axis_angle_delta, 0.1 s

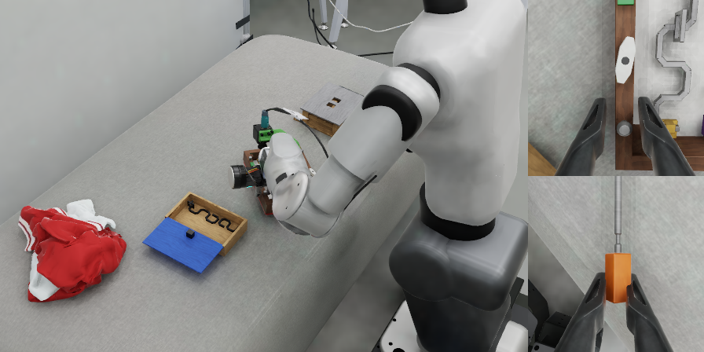R 131 -154 0, 46 40 -79, 75 -66 11, 12. L 265 60 27, 38 -26 -89, -67 -74 -7, 19. Camera -232 934 895, 38 -67 -64, -87 -50 1

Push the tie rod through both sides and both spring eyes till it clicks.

right position: 0.0 0.0 0.0; gripper: 0.0
left position: 0.1 -0.2 -0.6; rotation: -0.36 -0.43 -0.82 0.4; gripper: 1.9
